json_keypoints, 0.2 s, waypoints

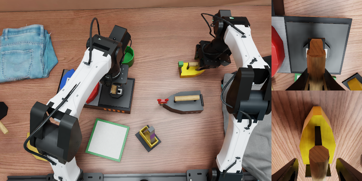R 436 -230 69, -3 27 -96, -100 -4 2, 50. L 338 98 134, 3 -1 -100, -14 -99 0, 17. Camera 25 31 893, 34 -1 -94, -3 -100 0
{"right": {"points": [439.5, -262.6, 184.6, 470.9, -228.7, 68.5, 401.4, -231.3, 69.8]}, "left": {"points": [334.5, 98.9, 254.3, 335.0, 80.0, 134.4, 340.2, 116.3, 134.2]}}

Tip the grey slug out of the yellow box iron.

{"right": {"points": [439.7, -262.4, 184.6, 470.8, -228.6, 68.5, 401.5, -231.1, 69.9]}, "left": {"points": [335.4, 96.2, 235.7, 332.0, 88.0, 115.6, 335.3, 107.8, 115.9]}}
